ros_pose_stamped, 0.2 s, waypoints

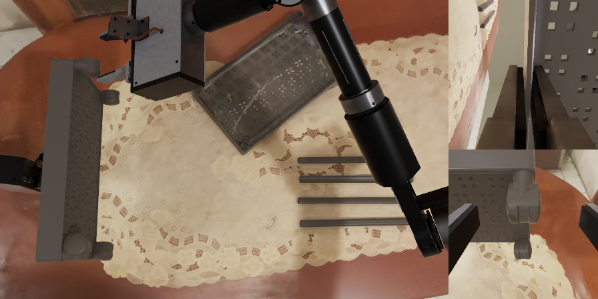R 559 82 287, 0 77 -64, 100 0 0, 56. L 406 150 112, -12 -99 1, 0 1 100, 3. Camera 301 -69 872, 21 -2 -98, -1 -100 1
right_pose: {position: {x: 0.5593, y: 0.0819, z: 0.2872}, orientation: {x: -0.642, y: -0.638, z: -0.300, w: 0.302}}
right_gripper: {position: 0.0564}
left_pose: {position: {x: 0.4062, y: 0.1497, z: 0.1116}, orientation: {x: 0.703, y: -0.042, z: -0.045, w: 0.709}}
left_gripper: {position: 0.0029}

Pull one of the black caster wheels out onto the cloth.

right_pose: {position: {x: 0.5587, y: 0.0909, z: 0.2756}, orientation: {x: -0.643, y: -0.639, z: -0.297, w: 0.300}}
right_gripper: {position: 0.0541}
left_pose: {position: {x: 0.4061, y: 0.1498, z: 0.1114}, orientation: {x: 0.702, y: -0.042, z: -0.045, w: 0.710}}
left_gripper: {position: 0.0000}
